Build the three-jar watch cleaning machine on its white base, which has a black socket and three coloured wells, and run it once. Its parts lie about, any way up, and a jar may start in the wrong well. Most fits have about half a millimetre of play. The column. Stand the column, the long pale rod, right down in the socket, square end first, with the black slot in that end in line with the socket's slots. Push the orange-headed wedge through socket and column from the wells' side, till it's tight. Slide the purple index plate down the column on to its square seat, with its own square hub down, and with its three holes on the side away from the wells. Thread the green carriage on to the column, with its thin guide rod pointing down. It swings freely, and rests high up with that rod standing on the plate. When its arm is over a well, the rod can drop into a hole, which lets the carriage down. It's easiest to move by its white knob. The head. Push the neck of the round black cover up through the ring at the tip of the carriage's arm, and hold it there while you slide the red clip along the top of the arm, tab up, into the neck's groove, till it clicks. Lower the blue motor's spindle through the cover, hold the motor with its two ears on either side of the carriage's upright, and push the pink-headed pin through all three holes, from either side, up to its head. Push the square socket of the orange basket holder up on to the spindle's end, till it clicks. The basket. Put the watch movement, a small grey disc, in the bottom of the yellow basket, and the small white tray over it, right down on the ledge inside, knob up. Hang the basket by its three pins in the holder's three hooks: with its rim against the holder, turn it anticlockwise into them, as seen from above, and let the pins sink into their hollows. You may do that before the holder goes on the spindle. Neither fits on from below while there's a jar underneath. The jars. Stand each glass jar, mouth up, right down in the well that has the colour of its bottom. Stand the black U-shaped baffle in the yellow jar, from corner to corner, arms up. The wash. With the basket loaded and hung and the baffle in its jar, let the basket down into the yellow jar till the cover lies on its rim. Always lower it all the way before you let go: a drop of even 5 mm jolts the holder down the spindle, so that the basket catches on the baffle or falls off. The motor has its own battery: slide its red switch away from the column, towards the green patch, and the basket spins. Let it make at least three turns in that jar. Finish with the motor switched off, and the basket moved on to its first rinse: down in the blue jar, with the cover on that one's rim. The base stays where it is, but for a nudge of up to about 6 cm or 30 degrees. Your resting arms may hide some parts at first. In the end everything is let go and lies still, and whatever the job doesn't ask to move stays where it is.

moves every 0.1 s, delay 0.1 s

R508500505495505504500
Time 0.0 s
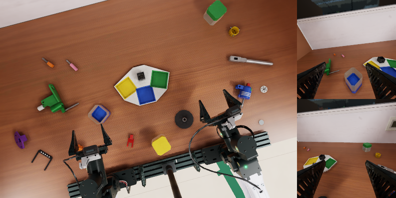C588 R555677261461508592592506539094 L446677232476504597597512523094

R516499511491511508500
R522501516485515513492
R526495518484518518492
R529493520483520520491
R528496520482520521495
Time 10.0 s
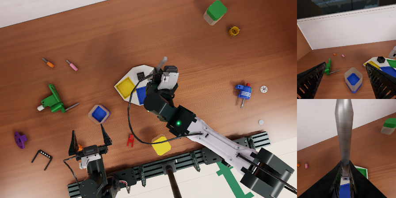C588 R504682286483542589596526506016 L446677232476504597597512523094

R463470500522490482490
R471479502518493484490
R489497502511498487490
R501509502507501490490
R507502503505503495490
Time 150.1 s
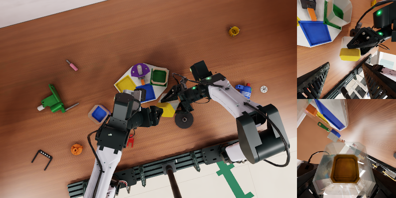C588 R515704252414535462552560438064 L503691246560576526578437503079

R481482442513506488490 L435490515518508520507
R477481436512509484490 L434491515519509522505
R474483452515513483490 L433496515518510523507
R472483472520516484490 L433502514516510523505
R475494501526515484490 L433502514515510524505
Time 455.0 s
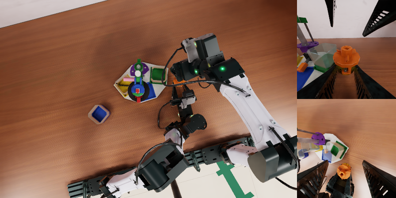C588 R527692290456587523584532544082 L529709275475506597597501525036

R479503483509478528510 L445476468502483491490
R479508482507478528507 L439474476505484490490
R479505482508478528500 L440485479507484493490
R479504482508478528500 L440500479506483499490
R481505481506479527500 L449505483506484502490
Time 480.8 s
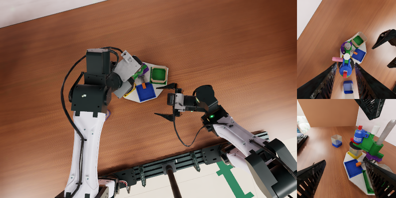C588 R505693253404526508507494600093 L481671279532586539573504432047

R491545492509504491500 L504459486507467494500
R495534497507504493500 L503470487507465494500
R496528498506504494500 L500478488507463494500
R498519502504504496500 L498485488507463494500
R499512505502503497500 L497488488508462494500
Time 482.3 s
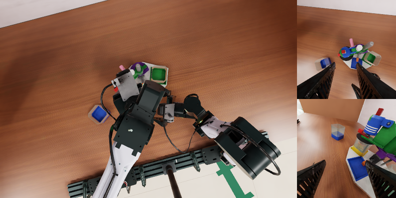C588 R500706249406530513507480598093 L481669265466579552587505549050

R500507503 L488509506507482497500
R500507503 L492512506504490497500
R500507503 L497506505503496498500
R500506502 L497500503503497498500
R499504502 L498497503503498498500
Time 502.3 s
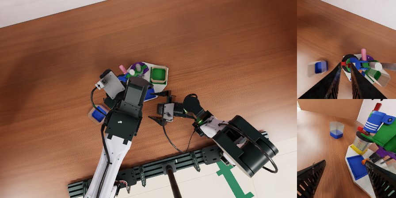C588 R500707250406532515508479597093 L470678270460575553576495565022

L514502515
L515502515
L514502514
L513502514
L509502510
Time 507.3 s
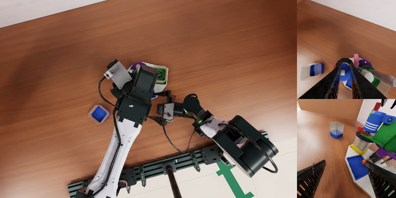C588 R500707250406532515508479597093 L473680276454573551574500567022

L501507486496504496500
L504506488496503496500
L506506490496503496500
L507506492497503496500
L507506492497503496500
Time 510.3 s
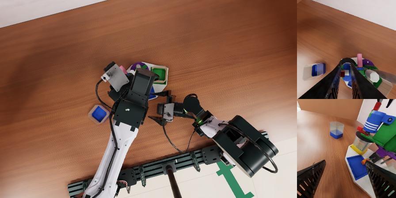C588 R500707250406532515508479597093 L472680274454573551574500567022

L507506492497503496500
L507506492496503496500
L507506491496503496500
L507506492497503496500
L507506493497503496500
L507506492497503496500
L507506492496503496500
L507506491496503496500
L507506492497503496500
L507506493497503496500
L507506492497503496500
L507506492496503496500
L507506492496503496500
L507506492497503496500
L507506492497503496500
L507506492497503496500
L507506492496503496500
L507506492496503496500
L507506492497503496500
L507506492497503496500
L507506492497503496500
L507506492496503496500
L507506492496503496500
L507506492497503496500
L507506492497503496500
L507506492497503496500
L507506492496503496500
L507506492496503496500
L507506492497503496500
L507506492497503496500
L507506492497503496500
L507506492496503496500
L507506492496503496500
L507506492497503496500
L507506493497503496500
L507506492497503496500
L507506492496503496500
L507506492496503496500
L507506492497503496500
L507506492497503496500
L507506492497503496500
L507506492496503496500
L507506492496503496500
L507506492497503496500
L507506492497503496500
L507506492497503496500
L507506492496503496500
L507506492496503496500
L507506492497503496500
L507506492497503496500
L507506492497503496500
L507506492496503496500
L507506492496503496500
L507506492497503496500
L507506493497503496500
L507506492497503496500
L507506492496503496500
L507506492496503496500
L504506490497503496508
L502506488497503496508
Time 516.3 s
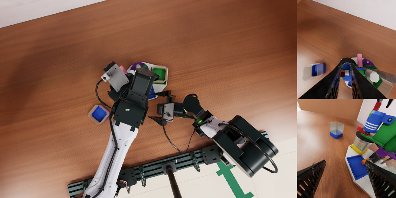C588 R500707250406532515508479597093 L472680274454573551574500567024

L502506488497503496500
L502496494500502497500
L503496495500502497500
L503495495500502497500
L503496495500502498500
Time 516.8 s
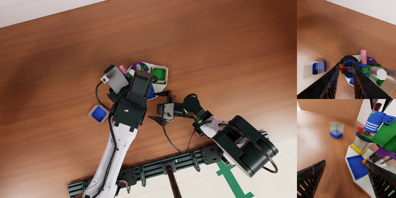C588 R500707250406532515508479597093 L471683272456576548575501566029

L503495496500502498500
L503495495500502498500
L503495495500502498500
L503495496500502498500
L503495495500502498500
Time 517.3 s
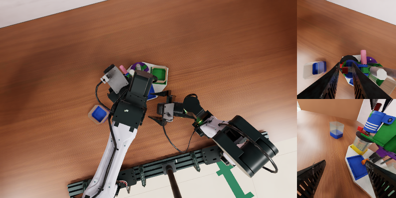C588 R500707250406532515508479597093 L471683272456576548575501566029

L503495495500502498500
L503495496500502498500
L503495496500502498500
L504496494
L506496492502502498500
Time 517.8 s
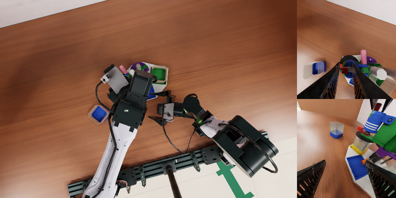C588 R500707250406532515508479597093 L471683272456576548575501566029

L508496491502502499500
L508496492
L506496494
L506496494
L506496494
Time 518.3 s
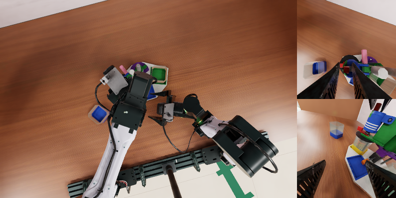C588 R500707250406532515508479597093 L471683272457576549575500566029

L506496494
L506496496
L505496497
L504496499
L503496499
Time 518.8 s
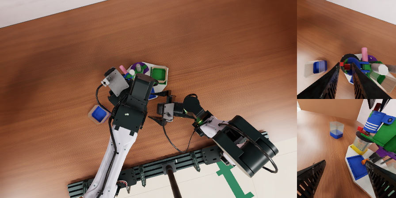C588 R500707250406532515508479597093 L472683270456575549575500566029

L503496499
L503496499
L503496499
L503496500
L503496500
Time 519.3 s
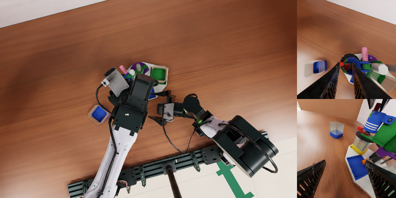C588 R500707250406532515508479597093 L472683270457575549575500566029

L503496500
L503496500
L503496500
L502496500
L501496501
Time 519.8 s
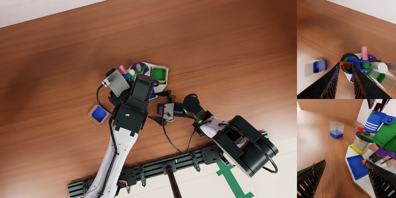C588 R500707250406532515508479597093 L472683270457576549576500565029

L501496501
L501496501
L500496501
L500496501
L500496501
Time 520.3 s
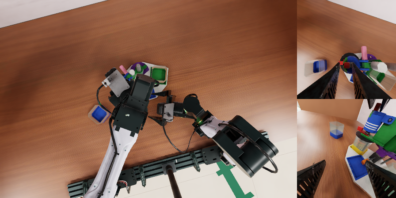C588 R500707250406532515508479597093 L473683270457576549576500565029

L499496502
L497496502
L497496502
L497496502
L497496502
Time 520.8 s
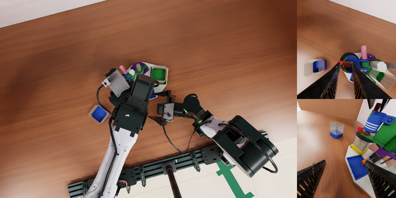C588 R500707250406532515508479597093 L473683270458576549576500565029

L496496502
L497496502
L498496502
L498496502
L498496502
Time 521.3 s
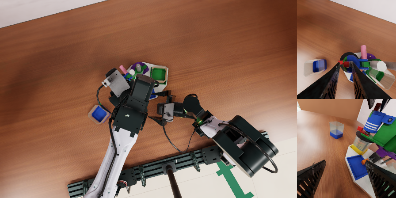C588 R500707250406532515508479597093 L473683270458576549576499565029

L498496502
L498496502
L499496502
L499497502
L499498502
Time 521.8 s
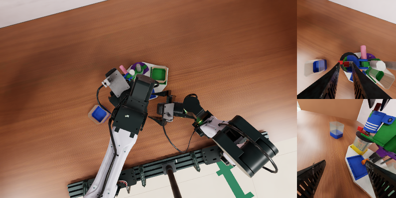C588 R500707250406532515508479597093 L473682270458576550576500565029

L499498502
L499498502
L499498502
L499498502
L499498502
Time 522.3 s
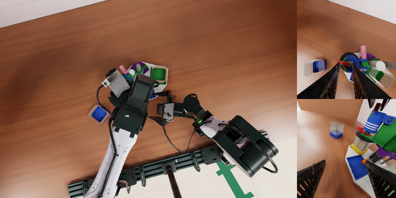C588 R500707250406532515508479597093 L473682270459576550576499565029

L498498501
L498498501
L498498501
L498498501
L498498501
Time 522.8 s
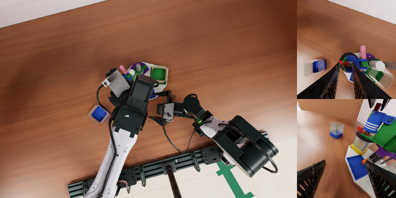C588 R500707250406532515508479597093 L473682270459576550576499565029

L498498501
L499498501
hold
hold
hold
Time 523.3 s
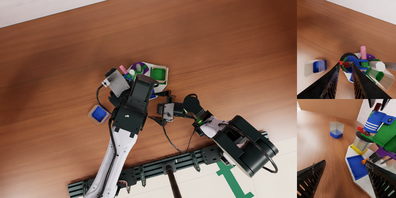C588 R500707250406532515508479597093 L473682270458576550576499565029

hold
hold
hold
hold
hold
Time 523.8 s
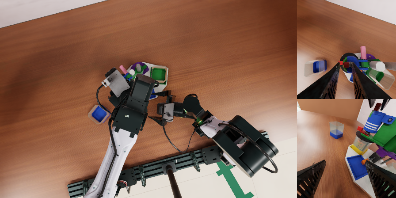C588 R500707250406532515508479597093 L473682270458576550576500565029

hold
hold
hold
hold
hold
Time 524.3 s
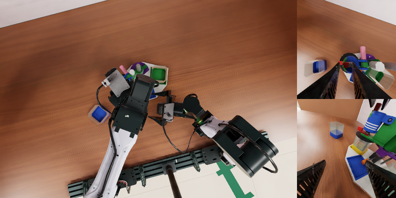C588 R500707250406532515508479597093 L473682270458576550576499565029

hold
hold
hold
hold
hold
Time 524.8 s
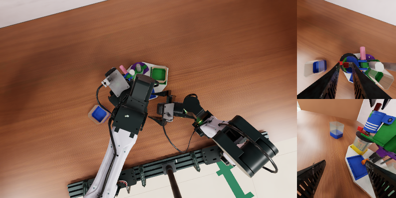C588 R500707250406532515508479597093 L473681270458575550576499565029

hold
hold
hold
hold
hold
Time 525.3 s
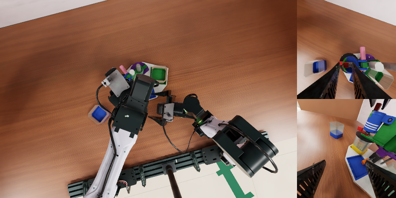C588 R500707250406532515508479597093 L473681270458575550576499565029

hold
hold
hold
hold
hold
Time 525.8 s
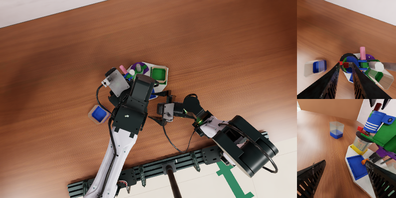C588 R500707250406532515508479597093 L473681270458575550576499565029

hold
hold
hold
hold
hold
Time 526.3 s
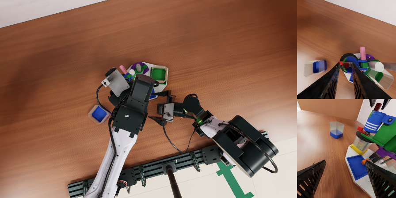C588 R500707250406532515508479597093 L473681270458575550576499565029

hold
hold
hold
hold
hold
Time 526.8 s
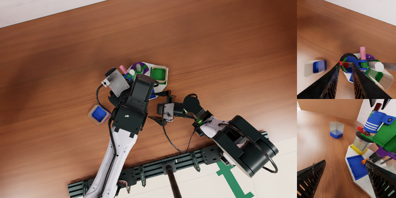C588 R500707250406532515508479597093 L473681270458575550576499565029

hold
hold
hold
L505505503499500500496
L511509506498500500500
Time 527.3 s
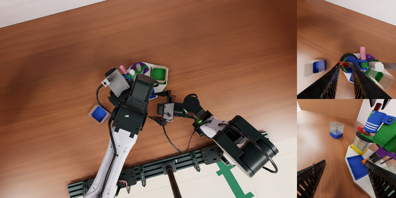C588 R500707250406532515508479597093 L473681270458575550576499565029

L514510507497500500494
L515513507496500500500
L515514505496500500500
L518515504497501500500
L515507503499502499500
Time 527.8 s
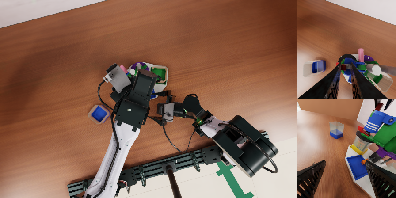C588 R500707250406532515508479597093 L474682273457576548575501566023

L511500502501503498500
L510499502501502498500
L510500502501502498500
L510499502501502498500
L510500502501502498500
L510500502501502498500
L510500502501502498500
L510500502501503498500
L510500502501502498500
L509500502501502498500
L509500502501502498500
L510500502501502498500
L510500502501502498500
L510500502501502498500
L500499492500501499500
L490499483499500501500
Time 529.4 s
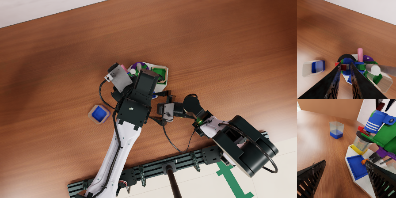C588 R500707250406532515508479597093 L474682273456576548575501566023

L486500479498500501500
L485503479496500501500
L486507482495501502500
L484510483494500502500
L486510486495500502500
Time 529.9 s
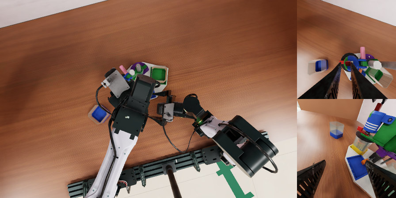C588 R500707250406532515508479597093 L472679269457575549576500565023

L488510488495499502500
L494508497497498503500
L500507505498497504500
L505507509498497504500
L508507511498498504500
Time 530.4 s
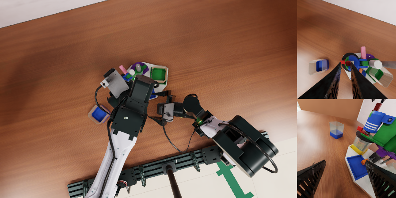C588 R500707250406532515508479597093 L472679269457576549576501565023

L511509509498498503500
L512508508498499502500
L509509505
L506510502
L500511494497500500500
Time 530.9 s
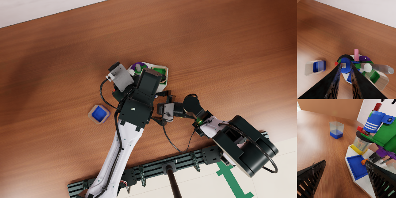C588 R500707250406532515508479597093 L476678273455575549575502566023

L495511488496501499500
L493512486496501499500
L492511485496501499500
L499511494497502500500
L505511503497502500500
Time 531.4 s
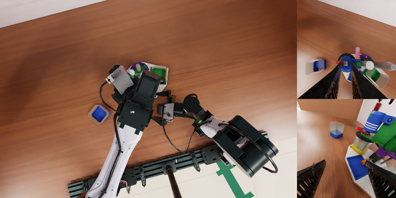C588 R500707250406532515508479597093 L475679272456575549575501566023

L504511503497502500500
L503511503497501500500
L501511502497501501500
L502511501497501501500
L501511501497501501500
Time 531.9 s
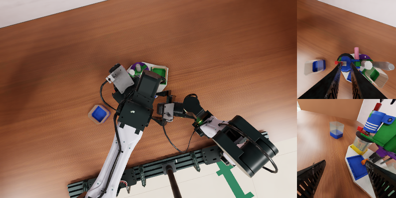C588 R500707250406532515508479597093 L476679272457575550576501565023

L501511501497501501500
L501511501497501501500
L501511501497501501500
L500511501497500501500
L500511501497500500500
